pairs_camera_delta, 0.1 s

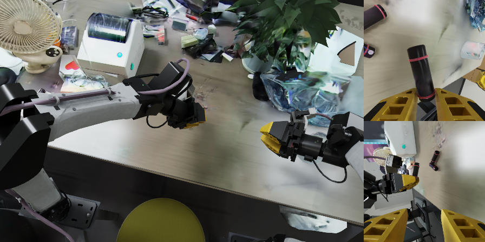R 233 37 603, -82 -25 51, 31 56 77, 37. L 51 0 657, 66 32 68, 75 -32 -58, 18. Camera 698, 7 -43 -90

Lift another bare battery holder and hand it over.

R: position x=-40 y=+0 z=-13 rotation rx=+1.8 ry=-9.1 rz=+3.3 grip=+1 | L: position x=+2 y=+4 z=-37 rotation rx=-1.8 ry=+14.7 rz=-0.5 grip=-13
